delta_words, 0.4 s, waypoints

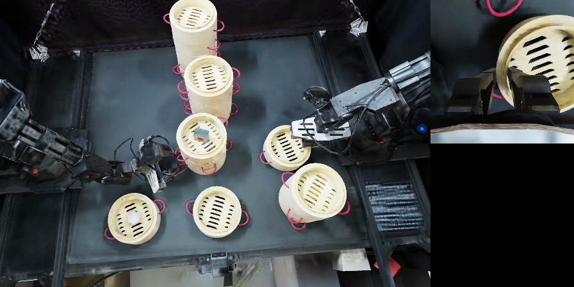R 262 731 285, -3 100 0, -100 -3 1, 12. L -115 752 244, 80 51 31, -37 0 93, 42. Camera 778, -2 93 37, 100 2 0

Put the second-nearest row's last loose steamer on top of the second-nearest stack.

R left 1 up 11 close 12 L right 0 close 42
